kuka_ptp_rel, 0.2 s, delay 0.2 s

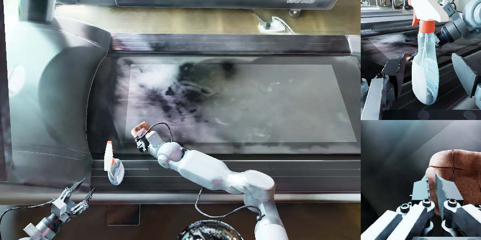R joints 0 87 -56 59 70 -24 15, 638 233 28, 55 55 -63, 70 -71 -1, 9. L joints 108 -44 -62 -98 -56 -19 53, 368 378 188, 80 -60 -6, -60 -80 0, 54. Camera 50 56 1280, 48 -2 -88, -1 -100 2

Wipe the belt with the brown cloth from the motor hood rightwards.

R: PTP_REL {A1 -0.28, A2 0.37, A3 -0.25, A4 -0.91, A5 -0.31, A6 0.59, A7 -0.44}
R: GRIP(0.0)
L: GRIP(55.3)
